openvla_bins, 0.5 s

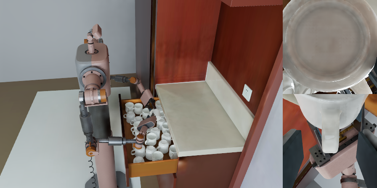R 74 169 1934, 28 -43 86, -79 40 46, 37. L 96 129 2027, 43 81 -40, 32 -55 -77, 65. Camera 1440, 0 -83 -56

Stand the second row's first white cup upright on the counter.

132 120 142 133 126 127 117 128 128 128 128 128 128 131
